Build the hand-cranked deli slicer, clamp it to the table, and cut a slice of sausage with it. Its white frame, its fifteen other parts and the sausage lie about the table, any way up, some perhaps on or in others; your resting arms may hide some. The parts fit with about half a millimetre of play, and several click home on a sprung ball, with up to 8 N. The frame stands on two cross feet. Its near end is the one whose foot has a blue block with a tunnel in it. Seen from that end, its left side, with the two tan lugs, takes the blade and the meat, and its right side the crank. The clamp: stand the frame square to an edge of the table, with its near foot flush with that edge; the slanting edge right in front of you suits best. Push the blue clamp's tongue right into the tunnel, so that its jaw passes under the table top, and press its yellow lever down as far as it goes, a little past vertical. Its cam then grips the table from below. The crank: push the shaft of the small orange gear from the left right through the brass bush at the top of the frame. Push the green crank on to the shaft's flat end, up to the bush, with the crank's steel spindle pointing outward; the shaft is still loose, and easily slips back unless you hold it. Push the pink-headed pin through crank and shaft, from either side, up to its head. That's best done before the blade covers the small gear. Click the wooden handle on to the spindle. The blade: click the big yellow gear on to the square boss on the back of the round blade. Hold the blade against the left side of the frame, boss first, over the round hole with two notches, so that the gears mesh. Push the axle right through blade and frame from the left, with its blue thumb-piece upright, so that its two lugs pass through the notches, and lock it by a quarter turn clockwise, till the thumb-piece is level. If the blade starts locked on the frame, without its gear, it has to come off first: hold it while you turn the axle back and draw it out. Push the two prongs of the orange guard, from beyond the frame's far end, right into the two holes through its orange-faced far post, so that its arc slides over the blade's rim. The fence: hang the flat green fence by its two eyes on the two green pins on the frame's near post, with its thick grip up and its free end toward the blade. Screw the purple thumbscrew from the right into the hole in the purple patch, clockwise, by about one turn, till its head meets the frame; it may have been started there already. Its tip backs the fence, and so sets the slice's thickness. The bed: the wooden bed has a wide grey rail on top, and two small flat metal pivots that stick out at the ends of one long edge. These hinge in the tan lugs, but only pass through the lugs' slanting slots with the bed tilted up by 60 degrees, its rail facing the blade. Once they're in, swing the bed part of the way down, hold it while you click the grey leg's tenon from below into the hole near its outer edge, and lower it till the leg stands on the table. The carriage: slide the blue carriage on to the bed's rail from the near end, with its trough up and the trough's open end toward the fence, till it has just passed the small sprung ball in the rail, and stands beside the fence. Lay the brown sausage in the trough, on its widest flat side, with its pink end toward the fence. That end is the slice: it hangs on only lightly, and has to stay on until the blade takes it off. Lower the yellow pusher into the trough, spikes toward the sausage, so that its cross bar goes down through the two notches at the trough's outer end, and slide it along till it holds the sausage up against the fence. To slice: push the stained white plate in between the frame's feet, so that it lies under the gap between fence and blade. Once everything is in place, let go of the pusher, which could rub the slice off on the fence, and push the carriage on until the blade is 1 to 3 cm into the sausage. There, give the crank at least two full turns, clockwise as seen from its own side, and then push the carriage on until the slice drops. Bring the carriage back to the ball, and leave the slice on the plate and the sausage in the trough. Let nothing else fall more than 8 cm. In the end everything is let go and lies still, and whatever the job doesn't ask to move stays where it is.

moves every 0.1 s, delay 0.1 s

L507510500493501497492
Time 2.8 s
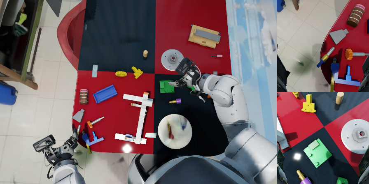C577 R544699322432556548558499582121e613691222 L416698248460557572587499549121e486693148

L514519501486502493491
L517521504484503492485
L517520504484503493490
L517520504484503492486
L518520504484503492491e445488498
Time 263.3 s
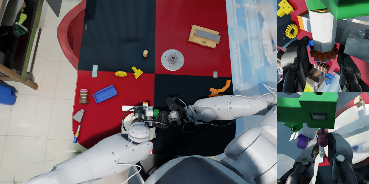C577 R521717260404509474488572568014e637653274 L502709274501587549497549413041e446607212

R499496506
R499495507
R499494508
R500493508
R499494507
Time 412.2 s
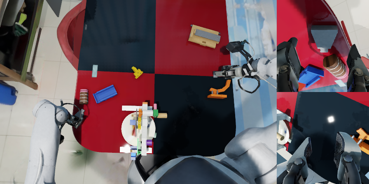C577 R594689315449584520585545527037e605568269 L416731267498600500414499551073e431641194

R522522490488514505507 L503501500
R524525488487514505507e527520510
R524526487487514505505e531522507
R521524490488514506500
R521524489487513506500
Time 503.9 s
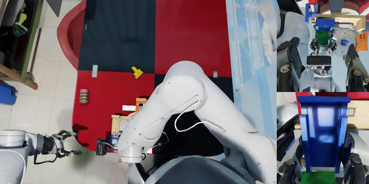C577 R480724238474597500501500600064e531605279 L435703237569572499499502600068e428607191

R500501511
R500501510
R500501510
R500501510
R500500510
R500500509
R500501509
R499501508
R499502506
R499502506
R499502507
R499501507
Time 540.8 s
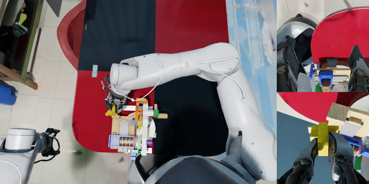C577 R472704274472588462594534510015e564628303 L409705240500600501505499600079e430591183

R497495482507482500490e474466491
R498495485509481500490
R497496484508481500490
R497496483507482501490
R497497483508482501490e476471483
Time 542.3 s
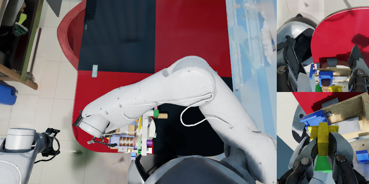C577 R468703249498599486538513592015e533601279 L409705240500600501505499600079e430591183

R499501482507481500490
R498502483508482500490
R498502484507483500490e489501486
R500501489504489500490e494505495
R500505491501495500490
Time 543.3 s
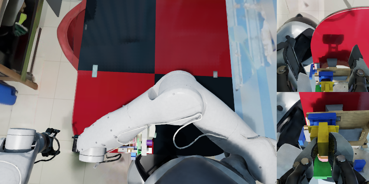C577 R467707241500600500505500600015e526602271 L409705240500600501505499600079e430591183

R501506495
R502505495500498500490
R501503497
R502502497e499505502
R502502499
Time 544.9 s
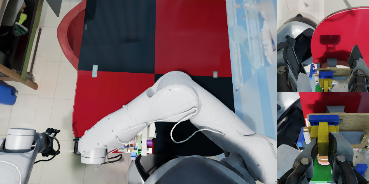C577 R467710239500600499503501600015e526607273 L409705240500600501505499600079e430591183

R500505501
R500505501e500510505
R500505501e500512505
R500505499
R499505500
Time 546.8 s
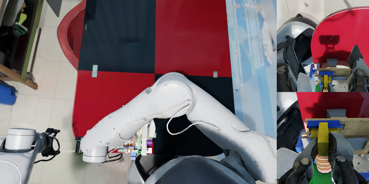C577 R467715240500600499503501600015e526614276 L409705240500600501505499600079e430591183

R506501500
R508501500
R509500500
R509500500e504504506
R506501500e503505505
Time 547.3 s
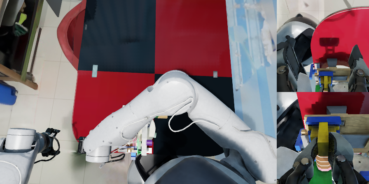C577 R470715240500600500503500600015e527614277 L409705240500600501505499600079e430591183

R505501499
R506501499
R507500499
R506500499
R506500499
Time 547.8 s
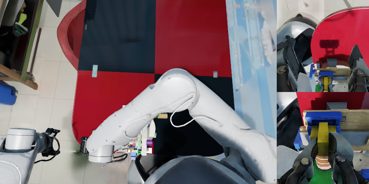C577 R472715239500600499503501600015e528614279 L409705240500600501505499600079e430591183

R507500499
R506500499
R505500500
R505500500
R505500500
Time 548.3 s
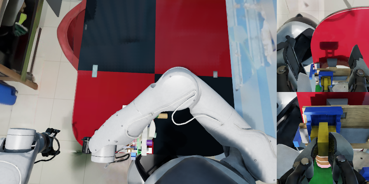C577 R474715239500600499503501600015e529614280 L409705240500600501505499600079e430591183

R505500499
R506500499
R506500499
R506500499
R506500500
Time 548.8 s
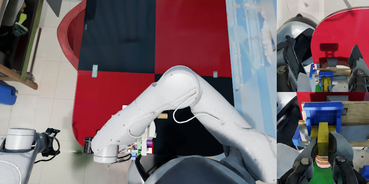C577 R476715239499600499503501600015e530614281 L409705240500600501505499600079e430591183

R505500500
R500500500500500500490
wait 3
R500500500500500500516
R500500500500500500516
R500500500500500500513
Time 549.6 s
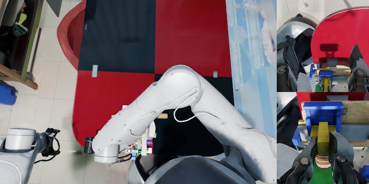C577 R476715239499600499503501600028e531613282 L409705240500600501505499600079e430591183

hold
hold
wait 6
R501485502
R501470504500500502500
R498461506500500504500
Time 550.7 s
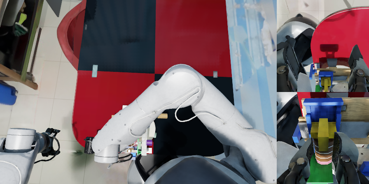C577 R476710240498600499503501600030e533611283 L409705240500600501505499600079e431591183

R499476505 Le508493508
R501482515499499507500 Le509492510
R506482525498498511500 L498498498
R506479530498500512500 L499499499
R506480530498500512505 L515501499
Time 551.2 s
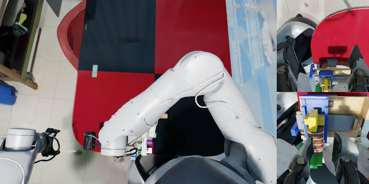C577 R478699248485599497500503600030e546604290 L409705240500600501505499600079e433589186

R506480530498499513505 L530504499e509489504
R506482530498500513500 L535504499e511488506
R508484530498500513500 L532503498
R509484531498499513500 L534503498
R509485530498500512500 L535503500500500500500
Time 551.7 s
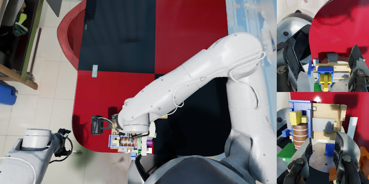C577 R480690261463592492495507600034e568603300 L424707239500600501504499600079e436585188

R511488531498501512500 L535503500
R515491531498500513500 L536503499
R516493529498501512500 L534503499
R518496528498501512500 L534503499
R521499529498501513500 L536503500
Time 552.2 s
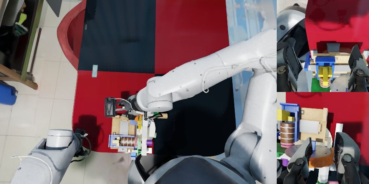C577 R486686275443581488491508599034e593608302 L441709239499600501503499600079e440583191

R522501528498502512500 L535503499
R522503523498502511506 L534504499
R523503520498501511506 L536504499
R522505517498501509500 L535504499
R526505513498502510500e543522477 L535504498
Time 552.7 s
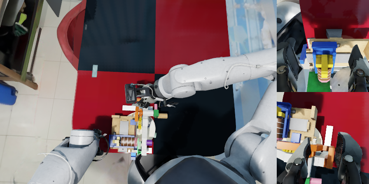C577 R496686286428568486489509599040e618619296 L459711239499600501503499600079e446582197

R531506509498501513500 L536504498
R531505508498501512500 L535504498
R530505503498502511505 L534504498e506506511
R531504495498501511505 L536505498e505509512
R530505493497501510500 L536505498
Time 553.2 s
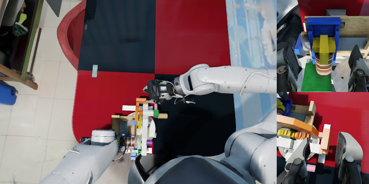C577 R511689287416551483484507599044e637632279 L476713239499600502503498600079e450583202

R529507492498502510500 L521503498
R531510489499502511500 L507501499
R533512486498502512500
R522509493498503507500 Le491506497
R519515494499505506500e508512466 Le490507497
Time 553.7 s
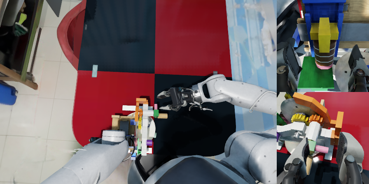C577 R525692281408535483484506599044e649643257 L481714238499600501504499600079e452585205

R522519490501504510500
R526525489499506511500
R523528490499507511500
R521531489499507511500
R517529491500507509500 Le492505497
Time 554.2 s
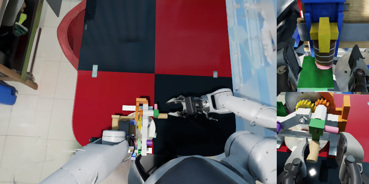C577 R535703275402516491491501600044e651649242 L481714238500600501504499600079e449586204

R511520495500505505500 Le491506497
R508515496500504505506
R508514497501504506506
R508516496500504504500
R506513497500503503500
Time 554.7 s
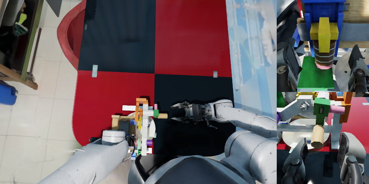C577 R540711273400507498498500600050e650654236 L481714238500600501504499600079e447587203

R505509498500502503500
R504508499500502503500 Le493505497
R503507499 Le492506497
R502506499501502502500
R502505499
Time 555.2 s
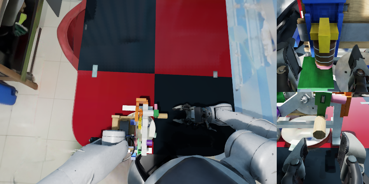C577 R543715272400501501501499600050e648657234 L481714238500600501504499600079e445589203

R502505498500501502500
R502505499
R501504500
Le496503498
Le496503498
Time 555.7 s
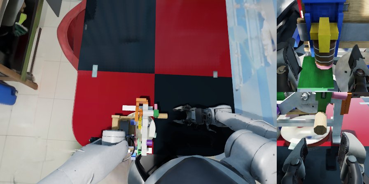C577 R543717271400500502502499600050e647659234 L481714238499600501504499600079e445589203

hold
hold
hold
R491500498500501500500 L500509500501500501500
R483499497 L500517501
R481497496500501501500 L500520499
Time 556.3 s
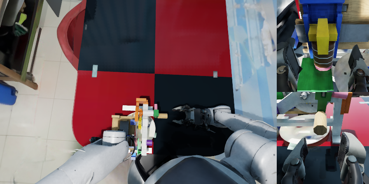C577 R540718270400501503503499600050e647660233 L481717239499600502504498600079e444592204

R484497498 L499516500
R488498498 L499512500
R490498499 L499508501500500501489e495511501
R492498500 L499506501500500501489e495510500
R492498500 L501504501500499499493
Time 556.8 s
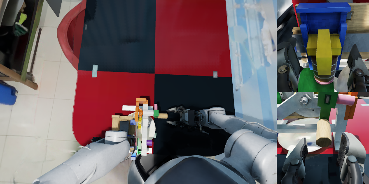C577 R535717270400500503503499600050e645663232 L481723239498600502504498600070e444597206

R493498501 L500503501
R493498501 L500504501
R493499500 L499504501
R494499500 L499504501
R497498500 L499502501
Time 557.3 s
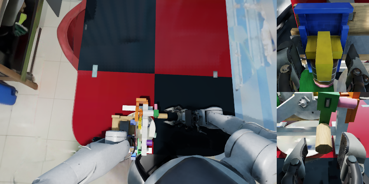C577 R532717270400500503503499600050e644665232 L481724239499600502504498600069e443599206

R499498500
hold
hold
R500500500500501500460
R500500500500501500460
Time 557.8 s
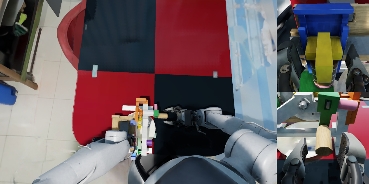C577 R531717270400500504504499600038e644665232 L481724239499600502504498600069e443599206

R500500500500500500463
R500500500500500500475
R500500500500500500475
R500500500500500500475
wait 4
L500500502
L500500505
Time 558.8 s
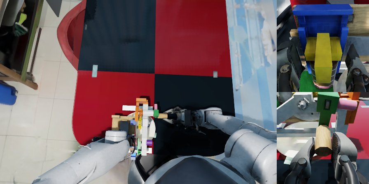C577 R531717270400499504504499600026e644665232 L481724239498600502503498600069e443599207

L501500506
L501500508
L502500508
L502500508
L502500508
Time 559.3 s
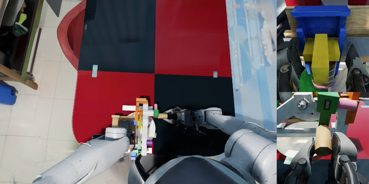C577 R531717270400499504504499600026e644665232 L481724242498600502504498600069e444600208

L501500508
L501500508e497506500
L502500508e497507500
L502500508
L501500508
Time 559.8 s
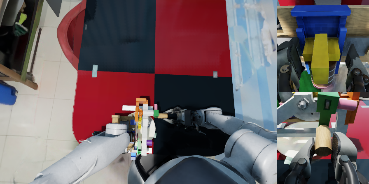C577 R531717270400499504504499600026e644665232 L481724245498600502504498600069e444601208

L501500505
L501500502
hold
hold
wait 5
R499496489
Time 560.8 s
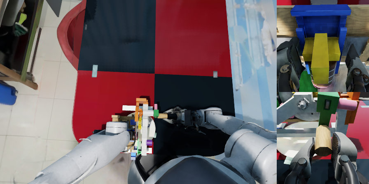C577 R531717270400499504504499600026e644664231 L481724247498600502504498600069e444602209

R499493479
R499486476
R499481479
R499476485
R499473490
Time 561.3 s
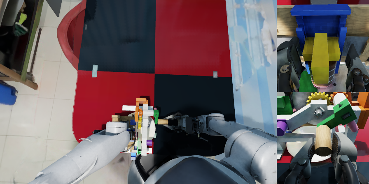C577 R531710261400500505505499600026e647659228 L481724247499600502504498600069e444602209

R500471497
R500471503
R500473511
R500476516
R500481522
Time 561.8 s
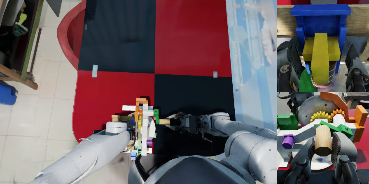C577 R531699263400500504504500600026e650652227 L481724247499600502504498600069e444602209

R501487525
R501495527
R501501528
R501508526e497508522
R501514524e496509522
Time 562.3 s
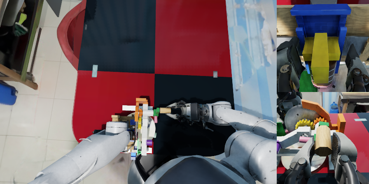C577 R532695277400499505505499600026e649654234 L481724247499600502504498600069e444602209

R500519519
R500523515
R499525508
R499527503
R499526496
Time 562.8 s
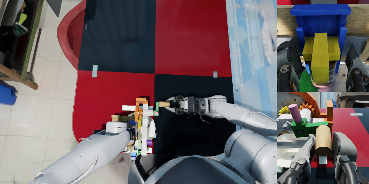C577 R532706283400500504504499600026e647659240 L481724247499600502504498600069e444602209

R499525491
R498521484
R498518480
R498511476
R498506475
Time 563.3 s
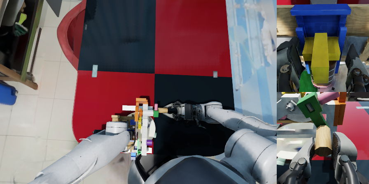C577 R531716275400499504504498600026e644664237 L481724247499600502504498600069e444602209

R499499473
R499494472
R499487474
R499483477
R500478484e510481499
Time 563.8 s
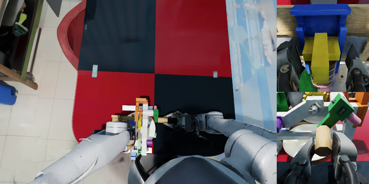C577 R531713264400500504504498600026e646661232 L481724247499600502504498600069e444602209

R500474489e510479502
R500472496
R500472502
R501474509
R501476514
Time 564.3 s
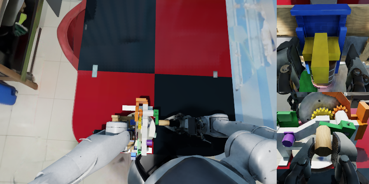C577 R531700262400500504504499600026e650651233 L481724247499600502504498600069e444602209

R501482520
R501486524
R501494526
R501500527
R501507527
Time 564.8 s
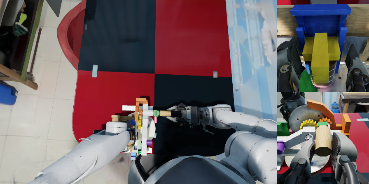C577 R532694273400499504504500600026e651650237 L481724247499600502504498600069e444602209

R501513525
R500519519
R500522516
R500525509
R499527504
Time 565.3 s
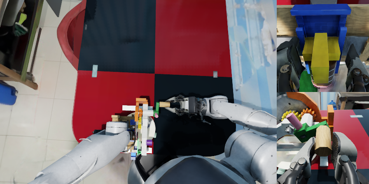C577 R532702282400499504504499600026e648655243 L481724247499600502504498600069e444602209

R499526497
R499525492e493513502
R498522486e495510498
R498519481
R498512477
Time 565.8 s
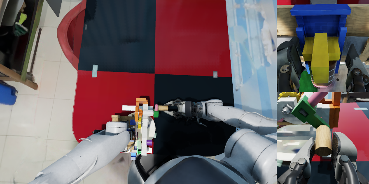C577 R532715277400500504504498600026e645661243 L481724247499600502504498600069e444602209

R499508475
R499501472
R499496472
R499488474
R499483477
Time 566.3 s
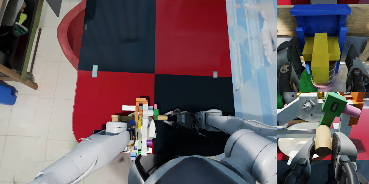C577 R531715265400500505505498600026e647660238 L481724247499600502504498600069e444602209

R500478483
R500475487
R500473495
R500472500
R501474508
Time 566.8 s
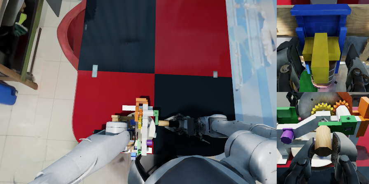C577 R531703261400500504504499600026e650652237 L481724247499600502504498600069e444602209

R501475513
R501481519
R501485523e502491514
R501493526e500496517
R501499526
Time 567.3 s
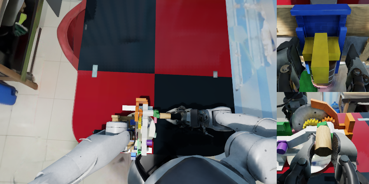C577 R531694270400499504504500600026e652647241 L481724247499600502504498600069e444602209

R501506526
R501511525
R501518520
R500522517
R499525511
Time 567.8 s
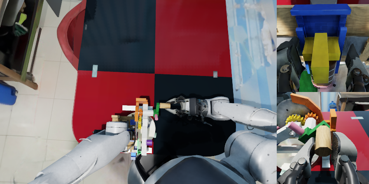C577 R532699281400499505505499600026e650650247 L481724247499600502504498600069e444602209

R499526505
R499526498
R499526493
R499515495
R499510493
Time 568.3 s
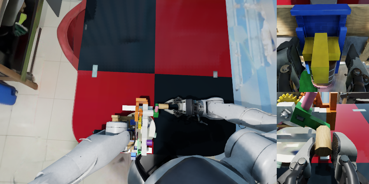C577 R532712281400500504504499600026e646658248 L481724247499600502504498600069e444602209

R499510489
R499512487
R499506493
R500503495
R500502493
